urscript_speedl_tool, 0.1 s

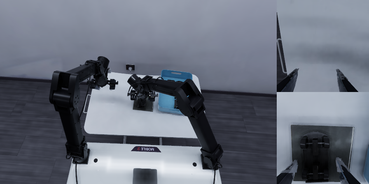R 35 889 525, 2 96 27, 100 0 -7, 67. L -189 836 559, 1 99 16, 100 0 -4, 61. Camera 938, 1 84 54, 100 -1 0

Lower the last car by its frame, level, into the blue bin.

speedl(in_tool([0.004, 0.001, -0.001, 0.00, 0.00, 0.00]), a=5) # right
rq_move(58) # right
speedl(in_tool([0.000, 0.000, 0.000, 0.00, 0.00, 0.00]), a=5) # left
rq_move(82) # left
